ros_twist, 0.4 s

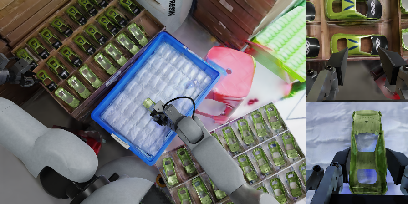R 327 255 90, -2 59 -81, 100 2 0, 46. L 34 727 143, 43 -3 -90, 1 -100 4, 45. Camera 150 85 1244, 16 17 -97, 73 -69 0

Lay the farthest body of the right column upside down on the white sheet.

right_twist: {linear: {x: 0.000, y: 0.001, z: 0.001}, angular: {x: 0.00, y: 0.00, z: 0.00}}
right_gripper: {position: 0.035}
left_twist: {linear: {x: -0.016, y: 0.025, z: -0.013}, angular: {x: 0.09, y: 0.00, z: -0.01}}
left_gripper: {position: 0.045}
